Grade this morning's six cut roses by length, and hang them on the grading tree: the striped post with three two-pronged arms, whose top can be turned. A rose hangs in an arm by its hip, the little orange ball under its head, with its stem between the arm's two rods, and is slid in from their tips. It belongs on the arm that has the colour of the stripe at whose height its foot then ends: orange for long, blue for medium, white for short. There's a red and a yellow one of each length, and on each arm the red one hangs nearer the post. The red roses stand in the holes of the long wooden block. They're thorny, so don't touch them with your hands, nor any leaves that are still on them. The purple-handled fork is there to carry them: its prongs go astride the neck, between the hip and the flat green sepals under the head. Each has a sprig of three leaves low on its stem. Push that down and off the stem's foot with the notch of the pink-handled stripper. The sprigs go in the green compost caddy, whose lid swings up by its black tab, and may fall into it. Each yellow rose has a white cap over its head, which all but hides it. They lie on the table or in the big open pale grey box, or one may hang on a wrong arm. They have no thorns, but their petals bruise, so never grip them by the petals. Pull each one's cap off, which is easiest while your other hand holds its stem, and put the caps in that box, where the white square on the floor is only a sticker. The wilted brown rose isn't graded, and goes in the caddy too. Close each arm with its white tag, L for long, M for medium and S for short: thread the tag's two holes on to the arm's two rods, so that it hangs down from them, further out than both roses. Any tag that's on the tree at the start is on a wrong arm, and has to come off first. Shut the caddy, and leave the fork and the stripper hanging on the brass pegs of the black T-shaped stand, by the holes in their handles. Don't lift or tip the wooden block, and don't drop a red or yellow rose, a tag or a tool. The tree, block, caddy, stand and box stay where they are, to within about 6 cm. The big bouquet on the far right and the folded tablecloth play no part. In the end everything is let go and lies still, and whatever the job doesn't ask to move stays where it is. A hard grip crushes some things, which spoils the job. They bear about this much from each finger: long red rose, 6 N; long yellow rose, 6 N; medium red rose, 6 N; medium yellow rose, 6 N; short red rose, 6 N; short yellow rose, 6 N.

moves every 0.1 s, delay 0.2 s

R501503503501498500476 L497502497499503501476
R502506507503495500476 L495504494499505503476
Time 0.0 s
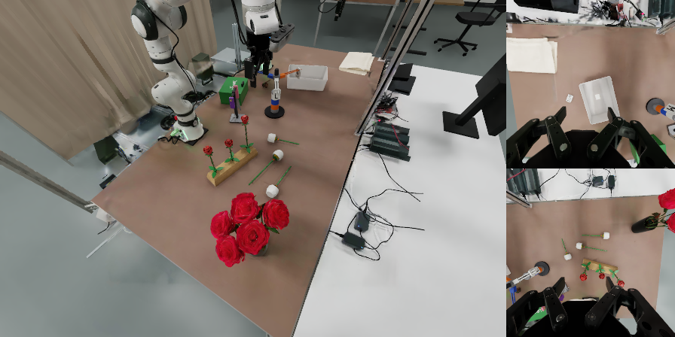C553 R501590418501600504449504414088e406553479 L638610646500600497453498412087e537552710

R504514516506488499478 L488511484496513506478
R507521525510482498495 L481516475494519509494
R510531536515474495500 L471524463489529514500
R513539544518468493500 L464529455486536517500
R516549551521462489500 L457535447481543518500
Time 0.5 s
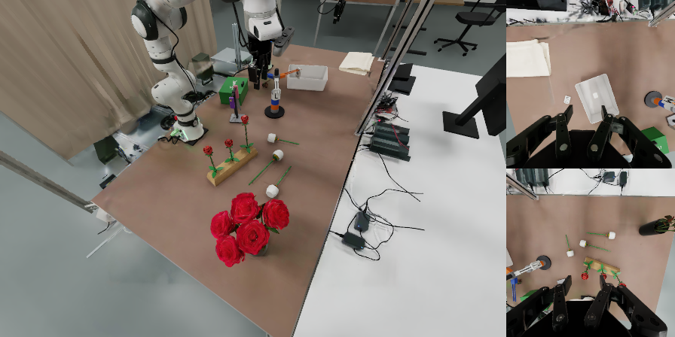C553 R502594422501599510460510409065e406553479 L635613642495600494443492419063e538552709

R518556555523458486500 L453539441477546519500
R519561557524456481500 L451541438472548518500
R520562558524456478500 L450541437469548517500
R520563557524457475500 L450540437464546515500
R520562557524459472500 L449539438461545514500
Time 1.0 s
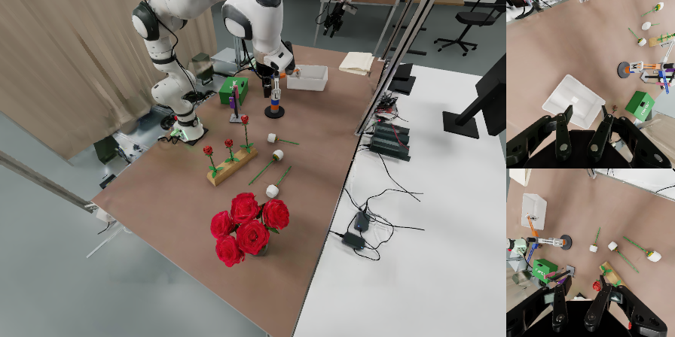C553 R508613442502592540514539409065e407553478 L619628622465591479415460467063e546555704

R521560557524462469500 L450538438458542512500
R521559557525464467500 L452537438455539511500
R520556555523468466500 L455535439453534509500
R520553553522471466500 L459534441452529508500
R520547549520476467500 L464530446455524507500
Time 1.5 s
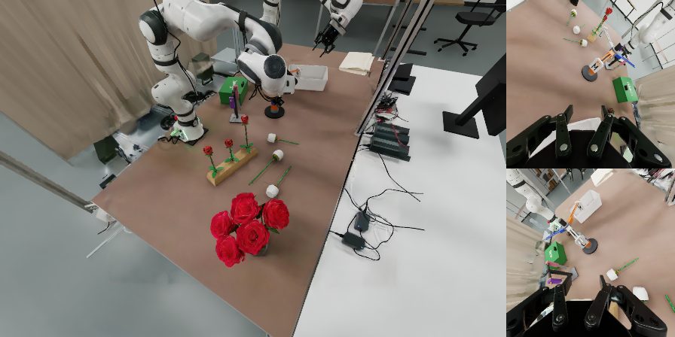C553 R515638464503573569572546448065e414556474 L599644598434568468425448541063e557563695

R519540545519480469500 L468527450457519506500
R518532539516484472500 L475520455462515505500
R516526534514488475500 L480515458465511504500
R514518527512491479500 L487509464471508503500
R512513522510494482500 L492506469475506502500
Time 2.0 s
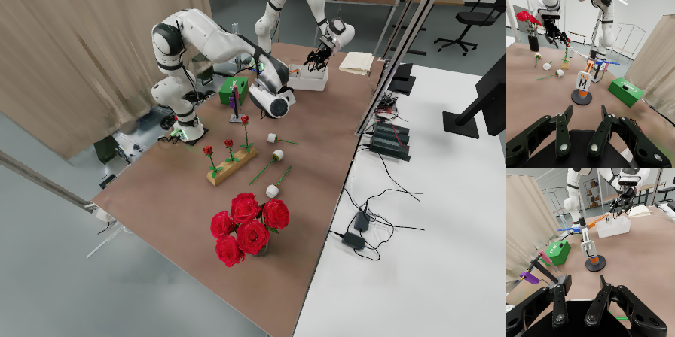C553 R521657483503552585597520484065e424563468 L583658581418542461449476582063e568574688

R510507515507496486500 L497501475481503502500
R509503510505498490500 L500498480485501502500
R507499505504500493500 L503495485490500501500
R506496502503501496500 L504494489493499501500
R505496500502502497500 L505493491495499501500
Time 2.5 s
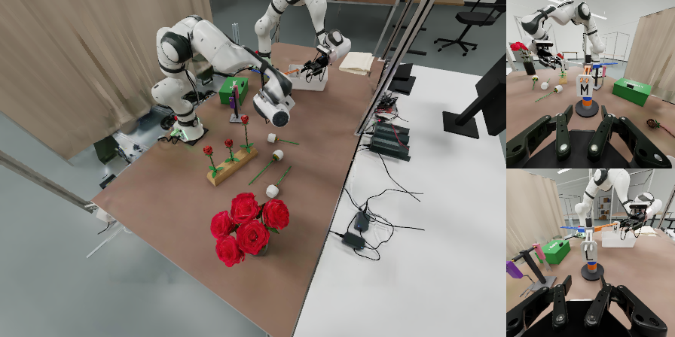C553 R524663491503542590600503495065e429567465 L577663573414530459456496590063e574582684

R505496499502502498500 L504493492496499501500
R505496500502502498500 L504493492496499501500
R505496500501502498500 L503494492496499501500
R505496500501502498500 L503494492496499501500
R505496500 L503494492496499501500
R504496500 L503494493497499501500
R504496500 L503494493497499501500
R503496500 L503495494497499501500
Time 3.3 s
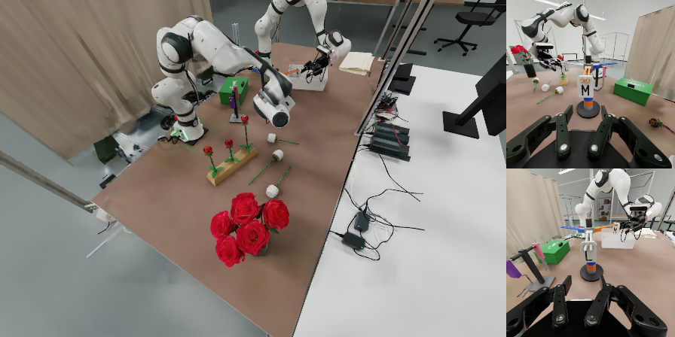C553 R524663491504542591600502495065e429567465 L578663572414530459456498590063e574582684

R502497500 L503496494497499501500
R502497500 L503497494498499501500
R501498500 L503497495
R501498500 L502497495
R501498501 L502497495
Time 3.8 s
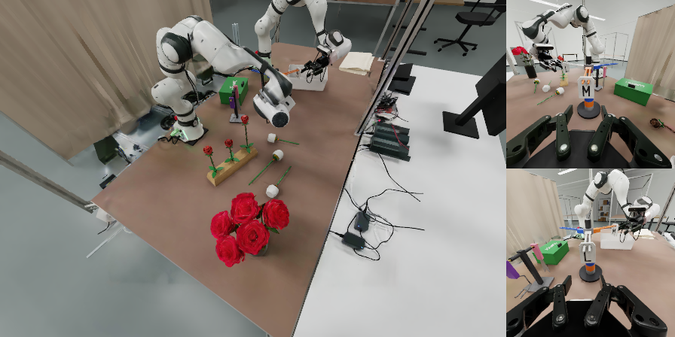C553 R525662491505541591600501494065e429567464 L578662572414529459456499590063e574582684

L502497495
L502497495
L502497495
L502497495
L502497495
L502499497
L501500498
hold
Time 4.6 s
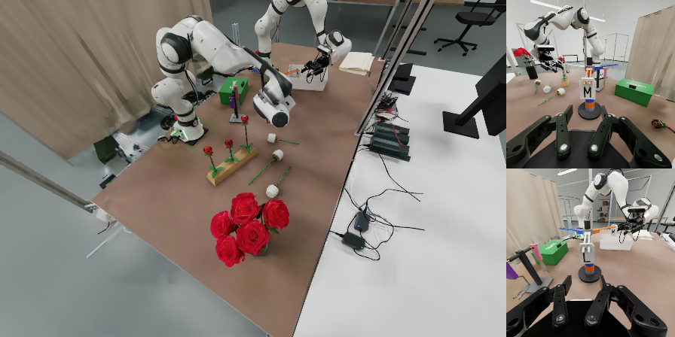C553 R526662491506541591600500493065e429567464 L578661571414528458456499590063e575583684

hold
hold
hold
hold
hold
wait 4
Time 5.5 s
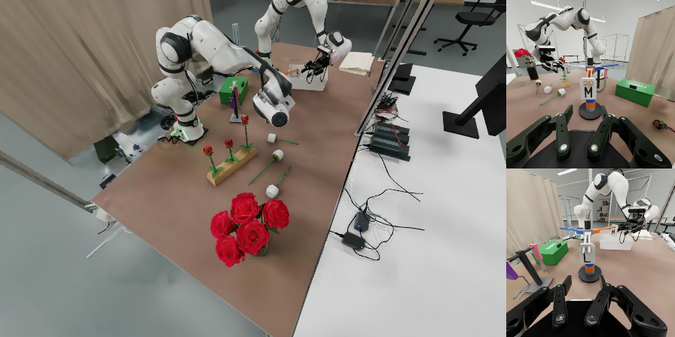C553 R525662491506541591600500493065e429567464 L578661571414528458456500590063e575583684

hold
L496499498
L492498496
L483497492
L475497489499501500500
L472499490
L472501492
L475503495
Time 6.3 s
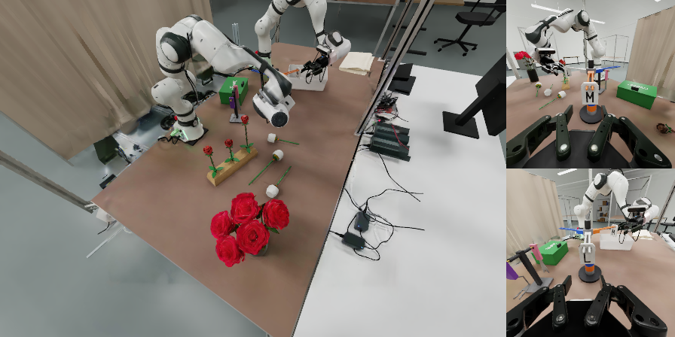C553 R525662491506541591600500493065e429567464 L575660567414526457456501590063e575583683

L479503497
L482502500
L485501501
L488501503
L491501505
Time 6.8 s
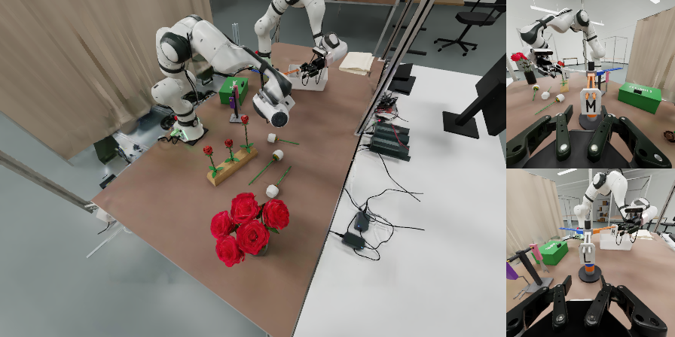C553 R525662491506541591600500493065e429567464 L568660563413525458457501590063e573583682

L492501506
L493501507
L493501507
L493500506
L493500506
L494500506
L495499506
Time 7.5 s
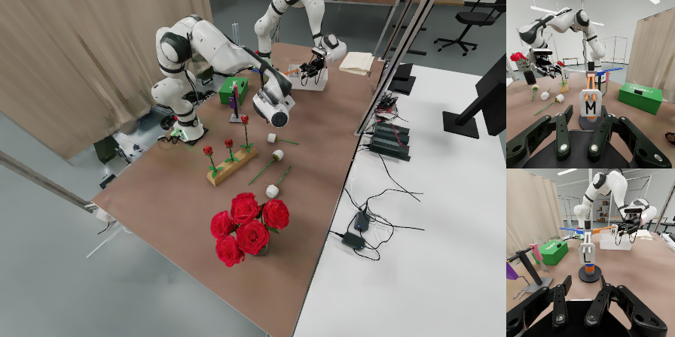C553 R525662491506541591600500493065e429567464 L567660563413525458457501590063e573583681

L495499506
L496499505
L497499504
L499500503
L499501503
